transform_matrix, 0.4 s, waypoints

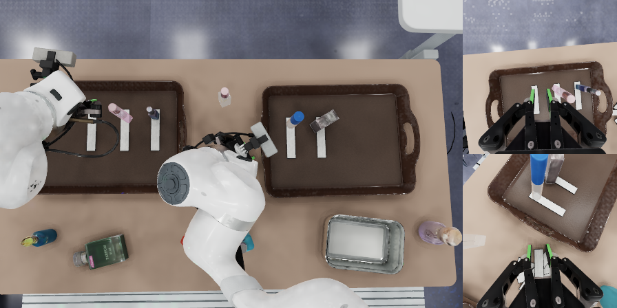R 552 -42 20, 27 -43 -86, -85 -53 0, 38. L 656 330 97, 36 -3 -93, -8 -100 0, 31. Camera 465 13 854, 10 -3 -99, 0 -100 3
right matrix: 0.456 -0.849 0.265 0.552 -0.733 -0.528 -0.429 -0.042 0.504 0.001 -0.863 0.020; gripper: 0.038
left matrix: 0.929 -0.079 0.362 0.656 -0.075 -0.997 -0.026 0.330 0.363 -0.003 -0.932 0.097; gripper: 0.031

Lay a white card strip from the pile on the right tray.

right matrix: 0.453 -0.850 0.269 0.553 -0.732 -0.527 -0.432 -0.042 0.509 -0.001 -0.861 0.021; gripper: 0.000
left matrix: 0.915 -0.204 0.348 0.646 -0.193 -0.979 -0.066 0.300 0.355 -0.007 -0.935 0.137
